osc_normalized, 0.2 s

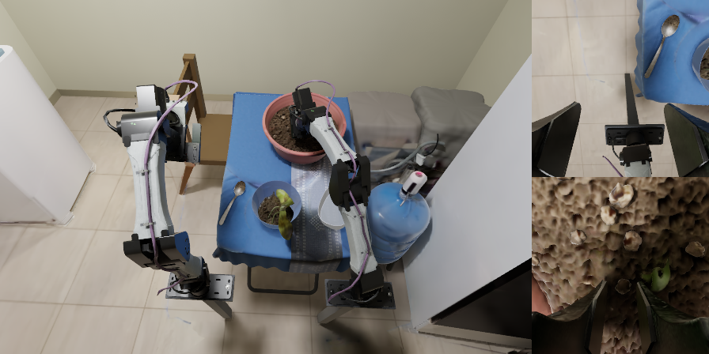R 558 -64 98, 58 7 -81, 14 -99 2, 30. L 279 291 317, 48 -2 -88, -3 -100 1, 87. Camera -176 32 988, 52 3 -86, 4 -100 0

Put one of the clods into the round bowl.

[-0.002, -0.001, 0.003, 0.000, 0.000, 0.000, 0.29, 0.000, 0.000, 0.000, 0.000, 0.000, 0.000, -1.00]
